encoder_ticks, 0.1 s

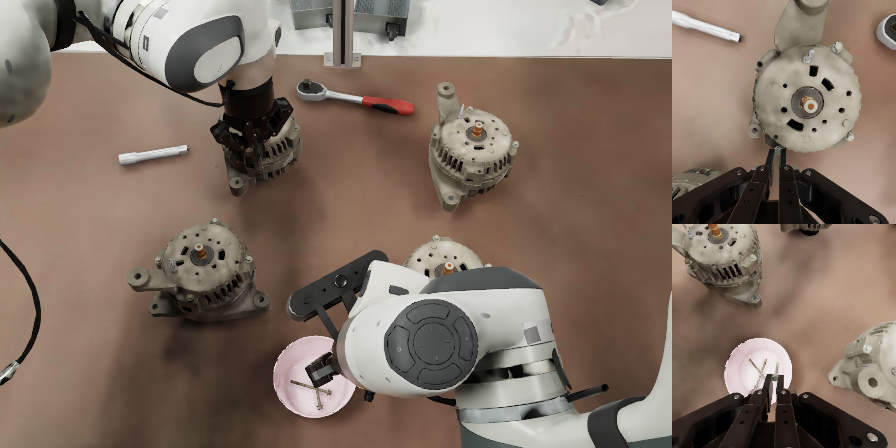R joints 37 15 25 -131 -48 157 70, 289 -4 140, 33 19 -93, 52 -86 0, 8. L joints -19 46 -19 -75 16 118 -71, 630 140 132, 0 1 -100, 51 -86 0, 8. Camera 0 0 911, 53 1 -84, 2 -100 0
2463,2218,2331,562,1504,3832,2841,8,1830,2574,1835,1197,2228,3394,1245,8

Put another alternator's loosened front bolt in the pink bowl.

2547,2290,2272,597,1338,3847,3028,0,1828,2574,1839,1201,2223,3391,1225,0
